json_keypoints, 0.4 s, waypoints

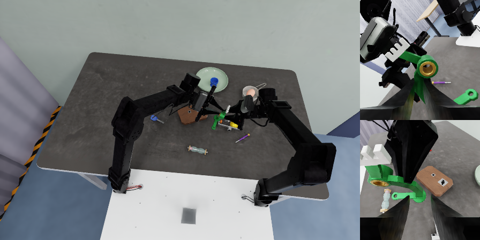R 316 -136 170, 19 82 -53, 96 -27 -8, 34. L 306 -104 202, -28 -93 -24, -62 37 -69, 14. Camera -181 40 911, 52 3 -86, 9 -100 1
{"right": {"points": [293.0, -234.8, 234.2, 289.8, -128.6, 172.2, 341.8, -143.3, 168.0]}, "left": {"points": [339.7, 7.1, 230.6, 295.9, -98.4, 190.1, 316.8, -110.6, 213.4]}}

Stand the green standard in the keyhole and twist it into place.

{"right": {"points": [290.4, -234.6, 233.1, 287.5, -127.9, 172.2, 338.2, -142.9, 166.7]}, "left": {"points": [338.0, 5.3, 228.3, 296.0, -102.1, 193.6, 308.7, -109.5, 207.2]}}
